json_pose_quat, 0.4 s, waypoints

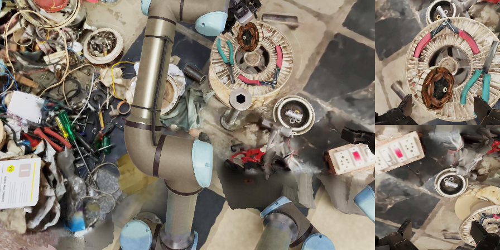R 372 -361 412, 47 1 -88, 0 100 1, 87. L 733 -20 363, 6 -35 -93, -54 77 -33, 87. Camera 155 101 1280, 23 5 -97, 7 -100 -4
{"right": {"position": [0.372, -0.361, 0.412], "rotation": [0.241, 0.004, 0.971, 0.006], "gripper": 0.087}, "left": {"position": [0.733, -0.020, 0.363], "rotation": [0.024, 0.284, -0.942, 0.180], "gripper": 0.087}}

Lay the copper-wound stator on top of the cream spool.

{"right": {"gripper": 0.088}, "left": {"position": [0.727, -0.014, 0.369], "rotation": [0.026, 0.284, -0.942, 0.179], "gripper": 0.088}}
